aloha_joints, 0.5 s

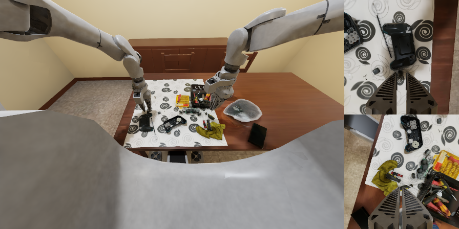R joints 36 -58 -131 -127 23 -39 62, 167 -211 125, 0 0 -100, 94 34 0, 4. L joints -25 34 141 -83 15 -42 -39, 248 215 29, 0 1 -100, -1 100 1, 28. Base. Head 0 51. Camera -238 25 560, 64 1 -77, 0 -100 -1
[-0.433, 0.591, 2.455, -1.452, 0.260, -0.735, -0.683, 0.24, 0.620, -1.006, -2.284, -2.213, 0.393, -0.689, 1.086, 0.04, 0.000, 0.000, 0.000, 0.000, 0.886]

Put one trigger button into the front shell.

[-0.408, 0.582, 2.454, -1.440, 0.276, -0.731, -0.668, 0.25, 0.620, -1.006, -2.284, -2.213, 0.393, -0.689, 1.086, 0.04, 0.000, 0.000, 0.000, 0.000, 0.884]
